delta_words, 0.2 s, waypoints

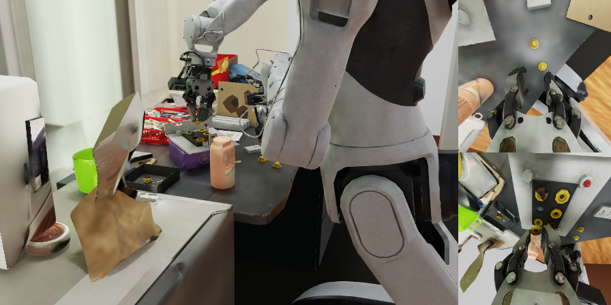R -92 414 1381, -10 97 -21, 85 20 49, 21. L 112 472 1308, -8 90 43, 95 -6 31, 33. Camera 543, 0 35 94, 100 1 0

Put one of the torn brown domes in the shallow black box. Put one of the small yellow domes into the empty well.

R left 7 down 13 away 8 tipaway 6 cw 2 tipright 3 close 11 L right 9 down 17 away 9 tipnear 7 ccw 2 open 1
